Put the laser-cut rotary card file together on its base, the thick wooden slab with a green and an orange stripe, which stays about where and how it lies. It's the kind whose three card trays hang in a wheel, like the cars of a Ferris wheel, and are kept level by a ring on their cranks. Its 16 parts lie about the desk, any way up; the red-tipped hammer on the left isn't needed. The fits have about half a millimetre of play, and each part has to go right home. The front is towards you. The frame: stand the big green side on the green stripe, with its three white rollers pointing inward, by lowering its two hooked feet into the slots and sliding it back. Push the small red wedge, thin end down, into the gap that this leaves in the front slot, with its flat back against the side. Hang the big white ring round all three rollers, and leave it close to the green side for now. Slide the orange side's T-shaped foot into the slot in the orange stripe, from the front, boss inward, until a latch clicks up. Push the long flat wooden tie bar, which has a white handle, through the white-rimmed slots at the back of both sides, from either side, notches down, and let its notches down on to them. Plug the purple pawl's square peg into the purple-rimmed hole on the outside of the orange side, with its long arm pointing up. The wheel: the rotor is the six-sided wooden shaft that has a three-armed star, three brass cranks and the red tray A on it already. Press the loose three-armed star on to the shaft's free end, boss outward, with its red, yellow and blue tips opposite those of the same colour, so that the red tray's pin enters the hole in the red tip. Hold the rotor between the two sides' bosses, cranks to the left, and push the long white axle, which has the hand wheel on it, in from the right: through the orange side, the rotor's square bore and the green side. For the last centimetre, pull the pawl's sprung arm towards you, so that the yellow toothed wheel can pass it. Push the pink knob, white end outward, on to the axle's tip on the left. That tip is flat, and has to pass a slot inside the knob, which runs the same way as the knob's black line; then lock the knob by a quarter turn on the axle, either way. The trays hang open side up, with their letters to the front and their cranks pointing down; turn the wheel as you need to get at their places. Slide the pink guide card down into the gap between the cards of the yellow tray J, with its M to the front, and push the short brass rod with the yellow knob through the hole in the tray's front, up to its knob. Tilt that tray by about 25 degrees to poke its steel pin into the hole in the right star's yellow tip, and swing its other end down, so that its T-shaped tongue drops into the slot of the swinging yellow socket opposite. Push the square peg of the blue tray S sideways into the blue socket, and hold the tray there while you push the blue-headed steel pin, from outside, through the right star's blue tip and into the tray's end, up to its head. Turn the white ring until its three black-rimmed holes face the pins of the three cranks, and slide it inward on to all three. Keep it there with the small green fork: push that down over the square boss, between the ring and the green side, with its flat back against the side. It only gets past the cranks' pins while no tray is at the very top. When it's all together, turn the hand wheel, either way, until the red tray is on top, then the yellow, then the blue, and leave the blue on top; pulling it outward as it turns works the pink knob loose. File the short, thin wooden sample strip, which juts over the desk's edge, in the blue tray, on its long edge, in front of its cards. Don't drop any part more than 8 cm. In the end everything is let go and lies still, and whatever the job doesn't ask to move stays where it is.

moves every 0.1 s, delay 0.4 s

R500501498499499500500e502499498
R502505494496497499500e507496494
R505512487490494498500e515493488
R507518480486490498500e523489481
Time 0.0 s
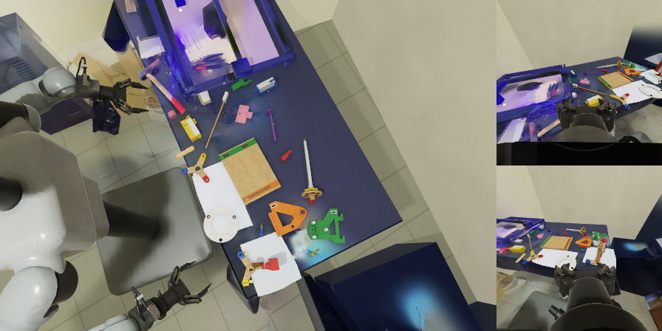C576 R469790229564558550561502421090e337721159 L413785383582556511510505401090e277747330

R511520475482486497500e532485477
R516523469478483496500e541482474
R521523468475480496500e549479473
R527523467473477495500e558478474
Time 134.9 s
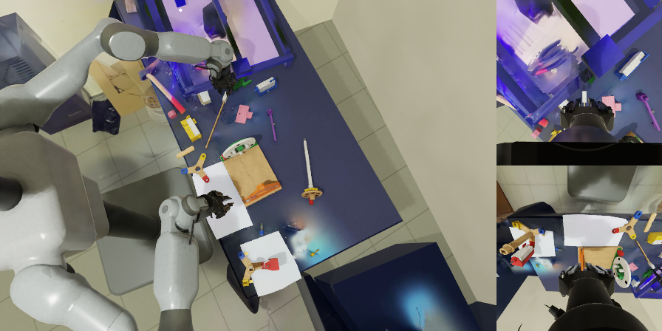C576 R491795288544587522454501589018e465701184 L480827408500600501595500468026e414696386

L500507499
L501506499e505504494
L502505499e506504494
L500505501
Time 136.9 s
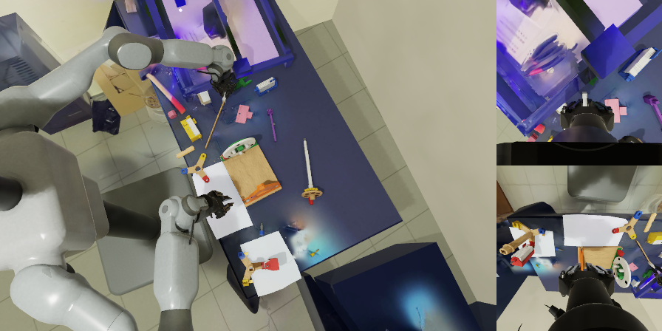C576 R491795288544587522454501589018e465701184 L480833408499600501595501468014e416702384

L500497503500483500490
L501497503500483500490
L500498504500483500490
L500499505500483500490
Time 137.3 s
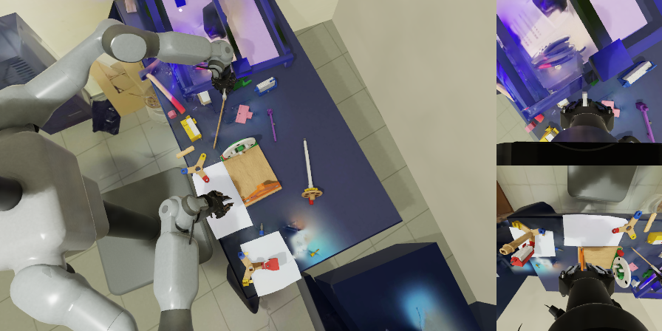C576 R491795288544587522454501589018e465701184 L481827409499600501599501485014e415697386

L500500505500483500490
L500500504500483500490
L500500504500483500490
L500500505500483500490e494504507
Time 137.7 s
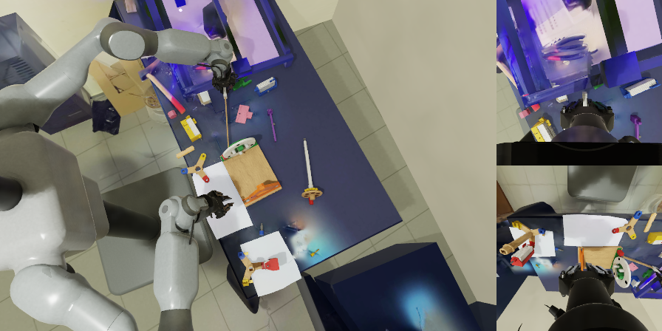C576 R491795288544587522454501589018e465701184 L481826410499600501599501513014e413697387

L499500505500483500490e493504507
L499500503500489500490
L500500501500497500490
hold
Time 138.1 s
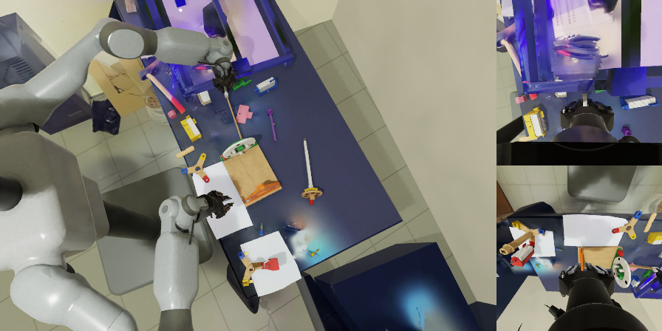C576 R491795288544587522454501589018e465701184 L481826410499600500594501534014e413698388

hold
hold
hold
L501500499500500499490
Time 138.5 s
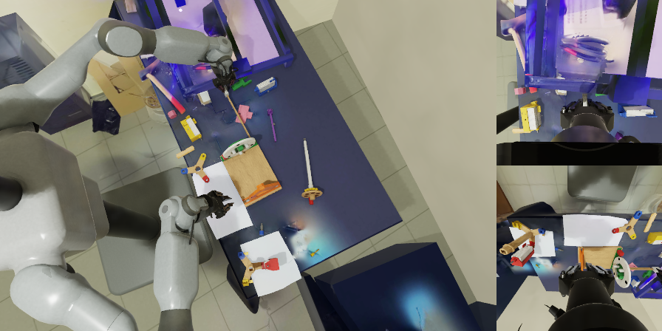C576 R491795288544587522454501589018e465701184 L481826411499600500589501545014e411699389

L502501497500499498490
L501500497
hold
hold
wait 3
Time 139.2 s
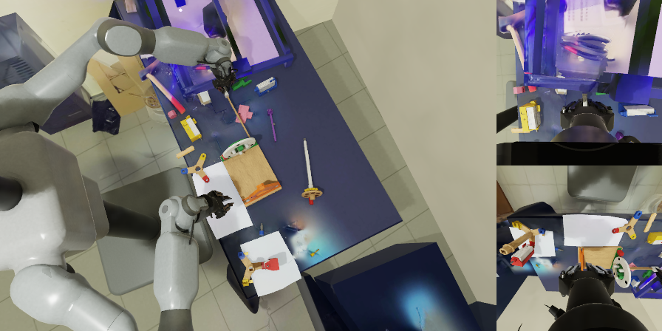C576 R491795288544587522454501589018e465701184 L481826410500600500589500546014e411698390

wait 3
L501500499
hold
L501500498
L501500498
L502500497
L502500496
L502501496501501500490
L502500497
L502500498
L501500498
L500500498
